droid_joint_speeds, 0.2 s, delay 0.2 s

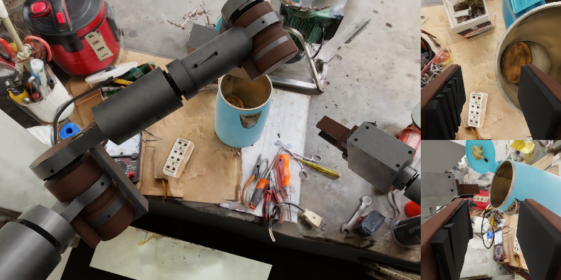R joints 15 79 101 113 -30 -74 57, 492 -105 293, 74 61 -28, -1 -41 -91, 30. L joints -156 -100 142 -54 -24 96 -42, 652 94 268, 37 5 -93, -25 -96 -16, 36. Camera 235 121 790, 43 0 -90, 0 -100 0

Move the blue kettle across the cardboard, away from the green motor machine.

[0.00, 0.00, 0.00, 0.00, 0.00, 0.00, 0.00, 0.58, -0.07, -0.04, -0.14, 0.00, 0.06, 0.12, 0.07, 0.49]
